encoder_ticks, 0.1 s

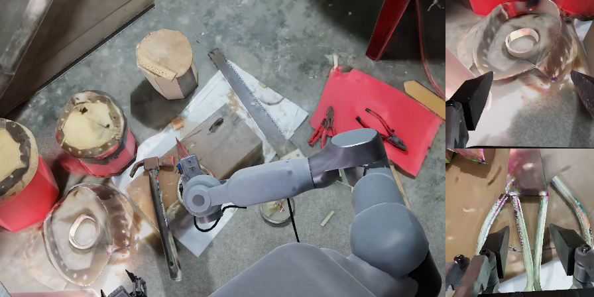R joints -28 60 -48 92 106 -5 71, 429 -102 113, 35 -9 -93, -25 -97 0, 42. L joints 87 -41 16 -118 -43 -5 -55, 309 212 197, 79 7 -60, 9 -100 0, 74. Camera 88 35 1452, 27 -19 -95, -57 -82 0
1734,2731,1498,3092,3257,1990,2855,42,3035,1581,2235,711,1558,1989,1420,74

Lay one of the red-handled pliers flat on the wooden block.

1744,2714,1506,3131,3271,1986,2881,42,3035,1581,2235,711,1558,1989,1420,75
